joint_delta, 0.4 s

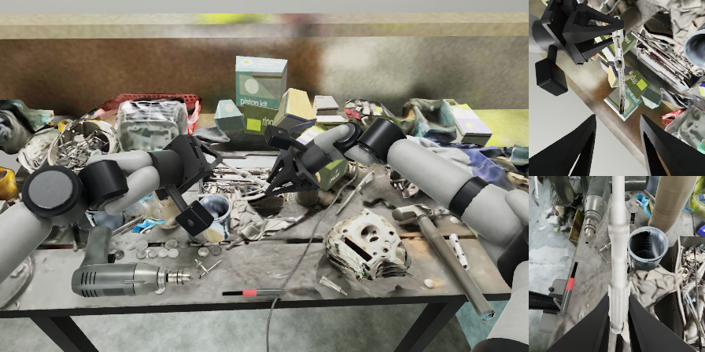R joints -68 41 -55 -89 42 20 -70, 483 1 179, -16 76 -63, 99 14 -9, 15. L joints 38 110 89 -129 9 -25 -37, 445 112 287, 64 -56 -53, 2 70 -71, 41. Camera -28 38 743, 70 -3 -72, -3 -100 1

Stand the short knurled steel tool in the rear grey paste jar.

R498498501500499499501485 L500500500500500500500501
